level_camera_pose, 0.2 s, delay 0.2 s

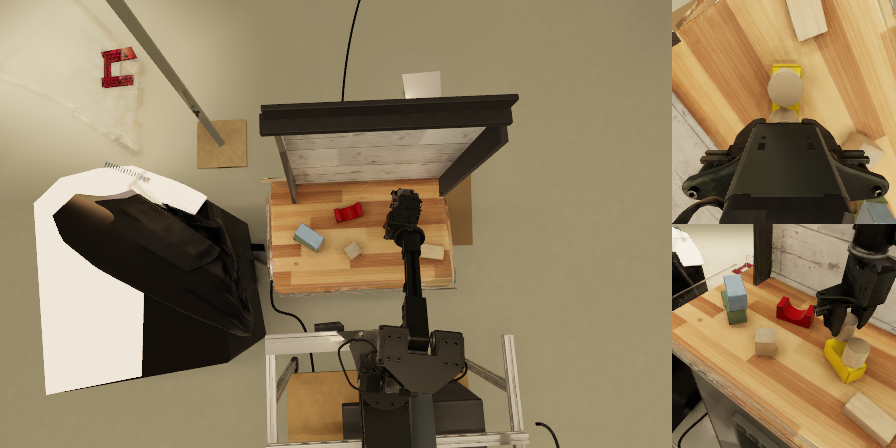R 122 839 144, 1 100 1, -45 1 -89, 28. Camera 910, 0 99 16, 100 0 0
R531710286501600501455501411028

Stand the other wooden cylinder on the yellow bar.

R531714285500600499454499411018
